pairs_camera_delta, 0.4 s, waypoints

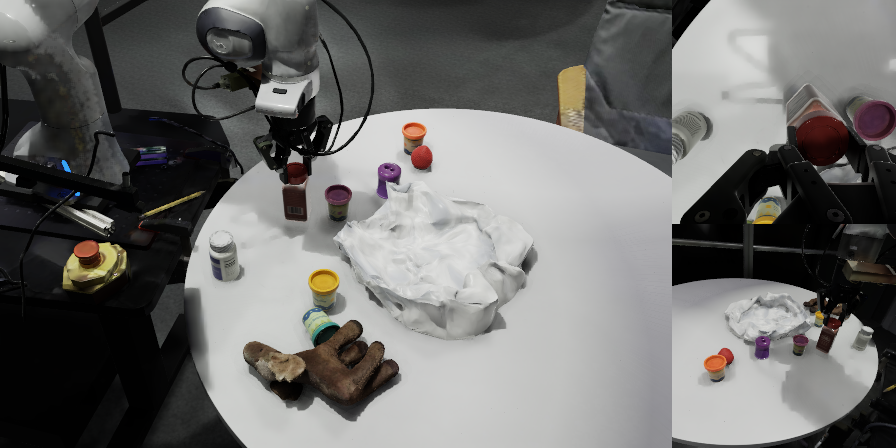R -70 -89 1241, 0 73 68, 86 -35 37, 44. Camera 906, 0 -73 -68

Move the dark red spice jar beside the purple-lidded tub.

position x=+0 y=-1 z=+21 rotation rx=-0.5 ry=+3.5 rz=+2.9 grip=-40
